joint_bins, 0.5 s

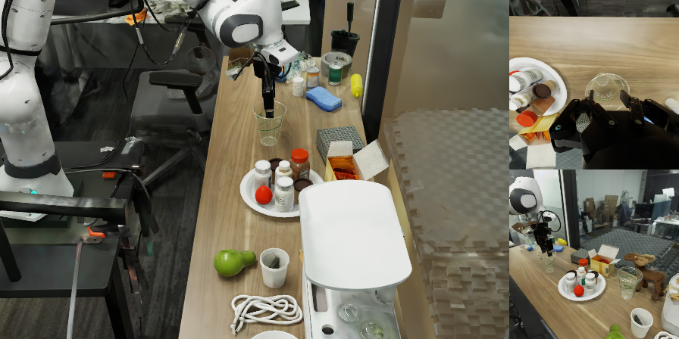R joints 27 25 -3 -112 -2 138 25, 577 260 108, 6 -1 -100, -1 100 -1, 58. Camera 582 -1122 973, -3 79 -61, 100 4 0

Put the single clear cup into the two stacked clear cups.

128 132 128 126 128 134 128 177
